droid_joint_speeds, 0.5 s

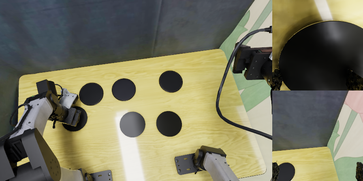R joints -22 62 97 -64 -6 -12, 260 -315 438, 84 -23 -48, -20 -97 12, 93. L joints 12 101 56 -46 1 35, 275 282 16, -1 -2 -100, -40 -92 3, 77. Camera 67 22 824, 33 -6 -94, -18 -98 0

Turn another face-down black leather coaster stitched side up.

[0.00, 0.00, 0.00, 0.00, 0.00, 0.00, 0.01, -0.26, -0.24, -0.17, 0.12, -0.41, -0.23, 0.26]
